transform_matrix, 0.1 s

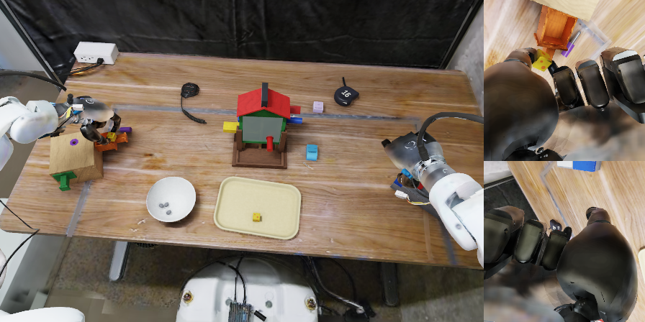R 438 -325 239, 28 -22 -93, -96 -15 -26, 36, tips 3 -135 244, 3 -180 245, 13 -139 144, 30 -147 140, 45 -146 122. L 585 425 102, -1 1 -100, 99 -12 -1, 18, tips -37 145 236, -38 172 236, -17 145 149, 0 151 138, 18 158 128. Camera 38 19 900, 52 2 -86, 4 -100 0
right matrix: 0.081 -0.956 0.283 0.438 -0.964 -0.147 -0.220 -0.325 0.252 -0.255 -0.933 0.239; gripper: 0.036; thumb: 0.003 -0.135 0.244; index: 0.003 -0.180 0.245; middle: 0.013 -0.139 0.144; ring: 0.030 -0.147 0.140; little: 0.045 -0.146 0.122
left matrix: 0.119 0.993 -0.012 0.585 0.993 -0.119 0.013 0.425 0.011 -0.013 -1.000 0.102; gripper: 0.018; thumb: -0.037 0.145 0.236; index: -0.038 0.172 0.236; middle: -0.017 0.145 0.149; ring: 0.000 0.151 0.138; little: 0.018 0.158 0.128

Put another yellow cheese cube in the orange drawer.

right matrix: 0.080 -0.955 0.284 0.438 -0.965 -0.146 -0.219 -0.325 0.251 -0.256 -0.933 0.239; index: 0.003 -0.180 0.244
left matrix: 0.079 0.997 -0.003 0.593 0.997 -0.079 0.004 0.441 0.003 -0.003 -1.000 0.105; gripper: 0.017; thumb: -0.037 0.144 0.236; index: -0.039 0.173 0.236
